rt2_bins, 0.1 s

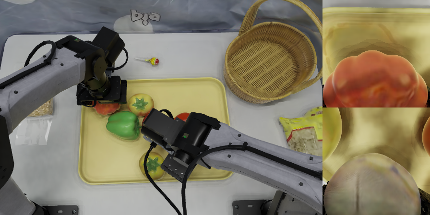R 141 -74 55, -1 -1 -100, 81 -59 0, 71. L 311 133 41, 0 0 -100, 1 -100 0, 82. Camera 55 -7 721, 32 -2 -95, -3 -100 1

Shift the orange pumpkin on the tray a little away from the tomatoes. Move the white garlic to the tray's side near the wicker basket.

0 131 125 140 127 128 134 79 127 128 136 128 128 128 48
